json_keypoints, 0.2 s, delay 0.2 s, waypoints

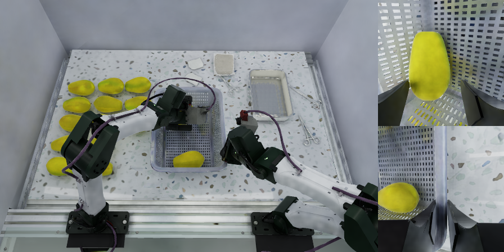R 222 -119 96, 65 26 -71, 2 -94 -33, 14. L 397 53 67, 52 -37 -77, -83 0 -56, 72. Camera -159 7 962, 49 0 -87, 1 -100 0
{"right": {"points": [143.2, -150.7, 181.6, 221.2, -103.2, 101.9, 221.8, -135.6, 90.6]}, "left": {"points": [334.4, 97.6, 159.9, 358.3, 53.0, 41.8, 434.7, 53.1, 93.0]}}

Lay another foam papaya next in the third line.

{"right": {"points": [143.8, -152.5, 181.3, 221.6, -111.0, 99.4, 222.1, -129.8, 92.7]}, "left": {"points": [349.8, 91.0, 148.1, 375.2, 46.7, 30.2, 450.8, 47.3, 81.8]}}
